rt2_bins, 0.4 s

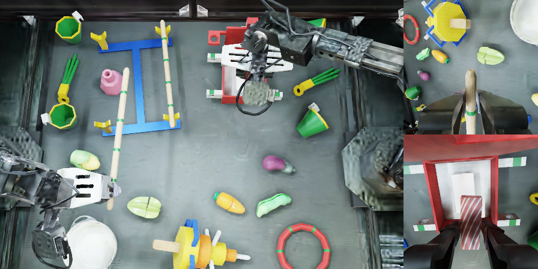R 210 -141 101, -1 1 -100, -10 -100 0, 26. L -76 147 206, -3 -48 -88, 5 88 -48, 9. Camera -151 -21 908, 26 0 -97, 0 -100 0

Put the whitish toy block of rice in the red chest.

0 138 131 124 128 126 135 255 128 128 128 128 128 128 255
